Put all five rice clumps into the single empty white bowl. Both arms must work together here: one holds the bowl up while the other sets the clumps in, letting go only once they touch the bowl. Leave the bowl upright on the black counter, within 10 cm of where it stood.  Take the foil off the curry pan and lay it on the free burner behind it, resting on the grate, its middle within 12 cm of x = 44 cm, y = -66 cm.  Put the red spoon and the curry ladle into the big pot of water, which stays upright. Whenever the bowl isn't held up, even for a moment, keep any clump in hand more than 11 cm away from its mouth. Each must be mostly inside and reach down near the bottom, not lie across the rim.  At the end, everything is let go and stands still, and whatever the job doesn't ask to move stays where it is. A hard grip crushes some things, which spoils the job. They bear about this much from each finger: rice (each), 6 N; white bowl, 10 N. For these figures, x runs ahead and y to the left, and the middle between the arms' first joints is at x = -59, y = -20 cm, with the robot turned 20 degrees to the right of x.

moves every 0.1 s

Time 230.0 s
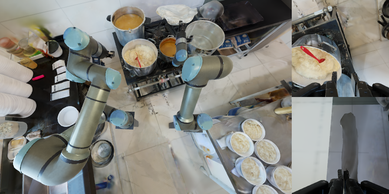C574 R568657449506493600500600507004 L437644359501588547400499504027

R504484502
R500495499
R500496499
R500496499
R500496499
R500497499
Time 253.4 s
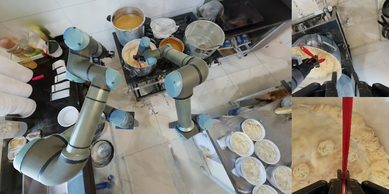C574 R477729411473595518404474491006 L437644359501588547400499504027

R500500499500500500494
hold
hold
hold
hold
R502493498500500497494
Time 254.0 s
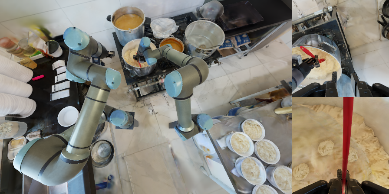C574 R477729410473595518404474491006 L437644359501588547400499504027

R506480496502500492494
R507473496503500489494
R505479499503500493494
R501492501
R500498501
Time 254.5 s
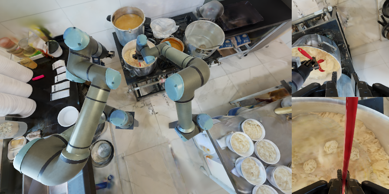C574 R479722409483596520402484491006 L437644359501588547400499504027

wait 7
R514475500
R547422494501500498494
R579376482501500497494
R561407483501500497494
R542439483
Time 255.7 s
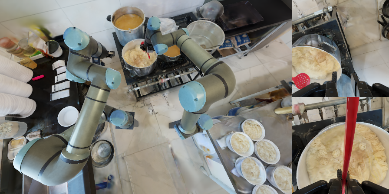C574 R499689405485596521401486491006 L437644359501588547400499504027

R515481492
R512484494
hold
R500503500
R500502500
R500502500
hold
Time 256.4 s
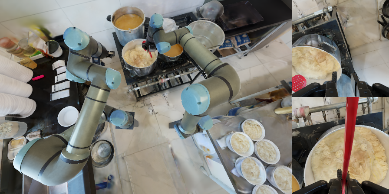C574 R503684403485597521401487491006 L437644359501588547400499504027

hold
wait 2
R508500508500501499494
R531499531500503498494
R568498562500506497494
R608498587499509497494
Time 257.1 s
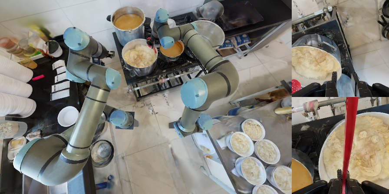C574 R513684412488597521401489494006 L437644359501588547400499504027

R582499562499507498494
R603499564498508498494
R632500566497509497494
R621500560498508497494
R629503547498509498494
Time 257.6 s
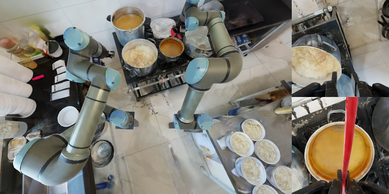C574 R567684444495598519401493508006 L437644359501588547400499504027

R647503537497510498494
R634502533498509498494
R623503517497507499494
R619504507498507499494
R607502506498506499494
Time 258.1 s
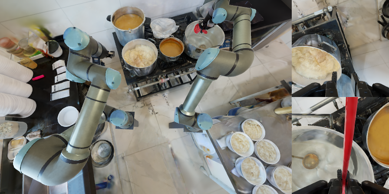C574 R629686455500599515402496522006 L437644359501588547400499504027

R577503499499505499494
R548501497
R542501498
R510500499
hold
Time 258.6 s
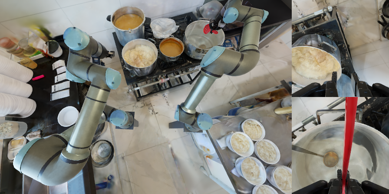C574 R646687454501599515403497525006 L437644359501588547400499504027

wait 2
R502545501495500501494
R502630495485500502494
R502622495486500502494
R498613488487500502494
R499544494495500500494
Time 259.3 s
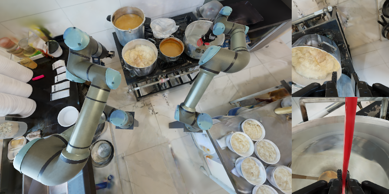C574 R646726452498600499403498525007 L437644359501588547400499504027

R499535494496500500494
hold
hold
hold
R500500499500501500540
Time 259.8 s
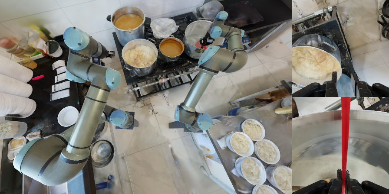C574 R646730451498600497403499525006 L437644359501588547400499504027

R500500499500501500540
R500500500500500500540
R500499501500500500530
R500499501500500500517
R500500500500500500505
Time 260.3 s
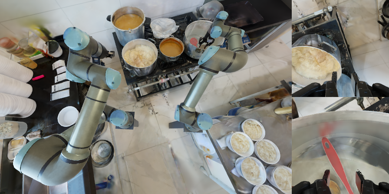C574 R646730451498600497403499526049 L437644359501588547400499504027

hold
hold
hold
hold
hold
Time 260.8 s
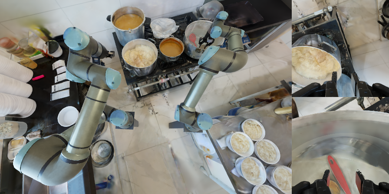C574 R646730451498600497403499525049 L437644359501588547400499504027

R501481502
R503438505
R503397505
R501400502
R500445498
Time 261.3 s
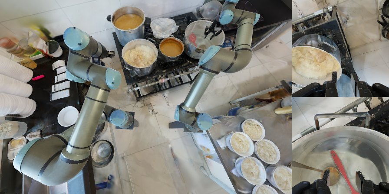C574 R646703452498600497403499525049 L437644359501588547400499504027

R500484499
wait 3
L498500501
L494503502499497499500
L487507504499494498500
L479511506498491498500
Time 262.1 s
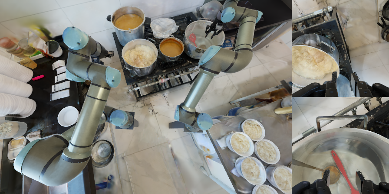C574 R646699452498600497403499525049 L434646360500589546400500499027

L470516507498488497500
L462520507497486496500
L454524506497483495500
L446527504496481494500
L439532500496478493500
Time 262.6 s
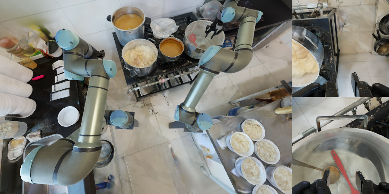C574 R646699452498600497403499525049 L415655363495591541403507475027

L431535495497476492500
L426537488497475492500
L420539480498473491500
L417542471498472490500
L414545461500471490500
